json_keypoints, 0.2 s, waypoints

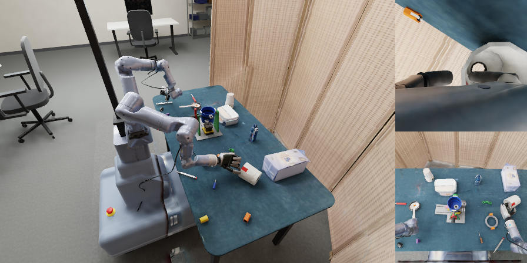R 473 -411 65, 36 -89 -28, 74 46 -49, 20, tips -7 110 107, -24 130 133, -28 82 82, -48 88 81, -64 89 70. L 245 501 39, -29 1 -96, 7 100 0, 24, tips -17 107 106, -2 129 134, 8 89 66, 27 85 67, 45 85 61. Camera 66 -923 873, 24 73 -65, 95 -32 -1
{"right": {"points": [429.4, -304.0, 98.7, 457.9, -419.8, 74.6, 487.9, -401.3, 55.0], "thumb": [-7.2, 109.6, 107.4], "index": [-24.1, 130.2, 132.7], "middle": [-28.0, 81.9, 82.0], "ring": [-47.9, 87.6, 81.0], "little": [-64.2, 89.4, 69.9]}, "left": {"points": [279.4, 498.8, 153.5, 246.5, 522.8, 38.5, 243.5, 478.5, 38.7], "thumb": [-16.9, 107.0, 106.0], "index": [-2.1, 128.6, 134.3], "middle": [8.2, 88.7, 66.3], "ring": [27.2, 85.4, 67.3], "little": [45.0, 84.7, 60.8]}}

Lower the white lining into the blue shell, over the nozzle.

{"right": {"points": [428.8, -304.4, 97.0, 455.5, -421.4, 74.6, 488.5, -400.9, 52.0], "thumb": [-6.9, 109.9, 106.7], "index": [-24.1, 129.0, 132.3]}, "left": {"points": [279.9, 498.8, 154.0, 247.2, 526.4, 38.9, 243.7, 474.6, 39.2], "thumb": [-17.0, 107.6, 104.9], "index": [-2.1, 127.3, 133.9]}}
